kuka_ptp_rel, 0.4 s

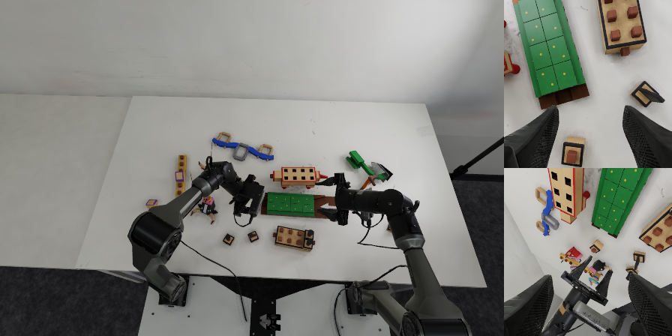R joints 3 64 -52 41 61 62, 246 -153 235, 36 60 -72, -84 -12 -53, 72. L joints -27 99 -68 -32 59 98, 265 47 109, -8 -45 -89, -95 31 -7, 61. Camera -81 34 996, 48 3 -88, 4 -100 -1

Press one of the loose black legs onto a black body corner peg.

R: GRIP(71.4)
L: PTP_REL {A1 -1.77, A2 -7.00, A3 8.38, A4 7.06, A5 -0.61, A6 -0.86}
L: GRIP(59.6)
